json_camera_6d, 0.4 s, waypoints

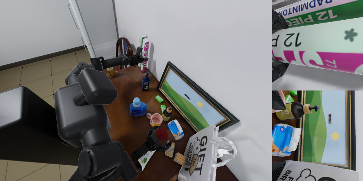R 210 292 730, 78 -28 56, 58 66 -48, 108. L 103 -378 1226, 54 -35 76, 80 48 -35, 65. Camera 949, 0 -60 -80
{"right": {"position": [0.210, 0.292, 0.730], "rotation": [0.237, -0.697, -0.677, 0.576, 0.662, -0.480], "gripper": 0.108}, "left": {"position": [0.103, -0.378, 1.226], "rotation": [0.242, -0.806, -0.541, 0.805, 0.478, -0.351], "gripper": 0.065}}

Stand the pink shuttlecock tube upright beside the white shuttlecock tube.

{"right": {"position": [0.210, 0.292, 0.730], "rotation": [0.237, -0.697, -0.677, 0.576, 0.662, -0.480], "gripper": 0.108}, "left": {"position": [0.112, -0.388, 1.241], "rotation": [0.240, -0.806, -0.542, 0.807, 0.476, -0.351], "gripper": 0.025}}
